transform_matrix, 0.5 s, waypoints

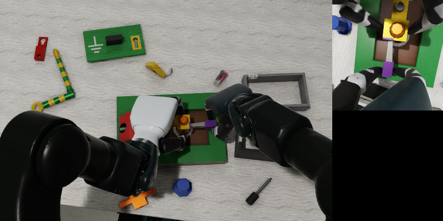R 500 -61 77, -19 17 -97, 94 31 -13, 15, tips -7 75 198, 0 109 196, -12 80 139, -35 88 135, -57 99 133. L 492 4 90, 9 -50 -86, 99 14 3, 32, tips -16 80 183, -7 165 173, 5 111 123, 28 117 119, 51 127 115. Camera 196 -3 1006, 33 5 -94, 14 -99 0
right matrix: -0.279 0.941 -0.194 0.500 0.935 0.312 0.170 -0.061 0.220 -0.133 -0.966 0.077; gripper: 0.015; thumb: -0.007 0.075 0.198; index: 0.000 0.109 0.196; middle: -0.012 0.080 0.139; ring: -0.035 0.088 0.135; little: -0.057 0.099 0.133
left matrix: -0.106 0.990 0.093 0.492 0.855 0.139 -0.500 0.004 -0.508 0.026 -0.861 0.090; gripper: 0.032; thumb: -0.016 0.080 0.183; index: -0.007 0.165 0.173; middle: 0.005 0.111 0.123; ring: 0.028 0.117 0.119; little: 0.051 0.127 0.115

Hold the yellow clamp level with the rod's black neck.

right matrix: -0.289 0.937 -0.195 0.495 0.930 0.323 0.174 -0.044 0.226 -0.131 -0.965 0.079; gripper: 0.000; thumb: -0.007 0.075 0.199
left matrix: -0.106 0.990 0.089 0.492 0.853 0.136 -0.504 0.004 -0.511 0.023 -0.859 0.090; gripper: 0.000
